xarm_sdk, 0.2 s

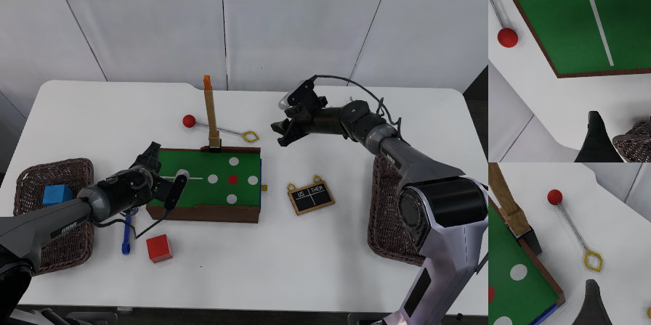R 480 -119 189, 48 56 -67, 75 -66 -1, 49. L 349 212 155, 55 17 -82, -80 41 -44, 40. Camera -20 -15 884, 48 -1 -88, -1 -100 1
right.set_servo_cartesian([480.2, -119.4, 188.8, -179.1, -47.9, 48.1])
right.set_gripper_position(419)
left.set_servo_cartesian([348.6, 211.9, 155.2, -151.7, 21.3, -106.4])
left.set_gripper_position(345)

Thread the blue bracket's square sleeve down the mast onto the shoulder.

right.set_gripper_position(428)
left.set_servo_cartesian([321.8, 235.5, 142.5, -151.5, 10.7, -89.8])
left.set_gripper_position(342)
